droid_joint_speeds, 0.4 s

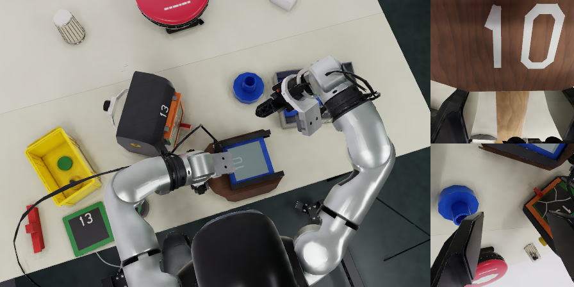R joints -106 -68 92 29 -89 -75 -41, 310 -167 173, 8 44 -90, -37 84 38, 55. L joints -96 23 -97 -2 -77 70 -7, 224 24 31, -2 1 -100, -100 1 2, 56. Camera 81 20 955, 23 -7 -97, -28 -96 0

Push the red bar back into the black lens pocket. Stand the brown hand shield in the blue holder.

[0.00, 0.00, 0.00, 0.00, 0.00, 0.00, 0.00, 0.31, 0.01, 0.00, 0.01, 0.00, 0.01, 0.01, -0.01, 0.32]
